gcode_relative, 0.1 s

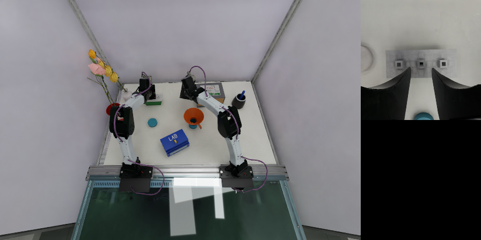R 501 11 145, 72 26 -64, -5 94 33, 27. L 535 251 105, 76 2 -65, 3 -100 1, 41. Camera -170 0 962, 50 3 -87, 0 -100 -3

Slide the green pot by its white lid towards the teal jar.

T1 G91 G1 X-0.9 Y-0.5 Z-0.2 A0.0 B0.0 C0.0 S27.7
T2 G91 G1 X-0.9 Y-0.3 Z-0.2 A0.1 B0.2 C-0.1 S39.5
